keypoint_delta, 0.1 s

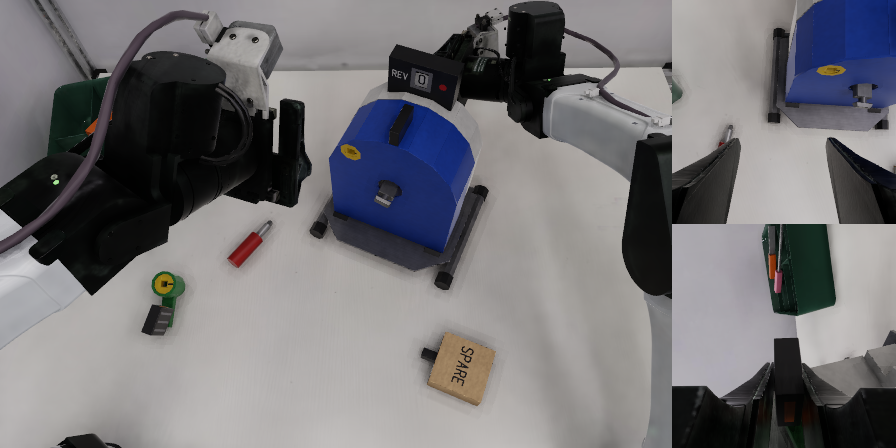R 60 533 529, -87 26 42, 24 97 -11, 19. L -87 435 339, 37 52 77, 92 -9 -39, 60. Camera 703, -5 86 50, 100 5 0

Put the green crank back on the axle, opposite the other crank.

R500500500499495500501503499 L471509497494514498483513495
